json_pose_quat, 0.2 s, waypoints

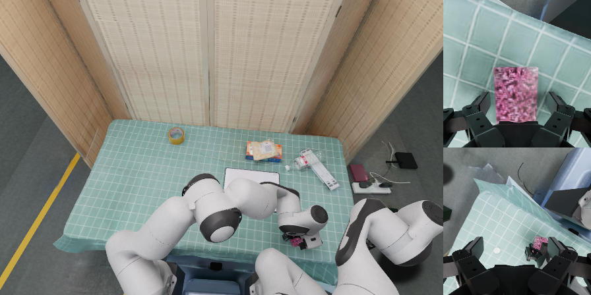R 159 -533 300, -2 2 -100, -50 87 2, 85. L 237 -363 9, -1 1 -100, -34 94 1, 77. Camera -82 -18 1208, 55 3 -84, 10 -100 2
{"right": {"position": [0.159, -0.533, 0.300], "rotation": [0.006, 0.258, -0.966, -0.011], "gripper": 0.085}, "left": {"position": [0.237, -0.363, 0.009], "rotation": [0.003, 0.175, -0.985, -0.004], "gripper": 0.077}}

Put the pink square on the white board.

{"left": {"position": [0.238, -0.365, 0.006], "rotation": [0.002, 0.175, -0.984, 0.000]}}
